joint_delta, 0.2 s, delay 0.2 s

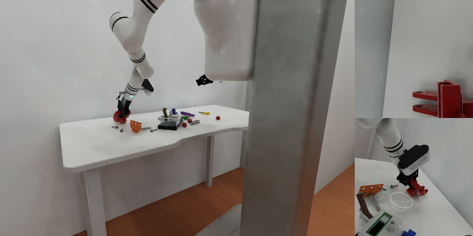R joints -3 68 -138 -114 -1 -7 16, 300 -109 223, 58 69 -43, 81 -45 38, 23. L joints -37 -99 -41 -64 -2 42 187, 507 253 62, 68 9 -72, -72 -10 -69, 23. Camera -428 576 273, 78 -58 -24, -60 -80 0

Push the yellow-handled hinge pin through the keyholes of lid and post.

R481505508505530543530519 L489559482353434613515487
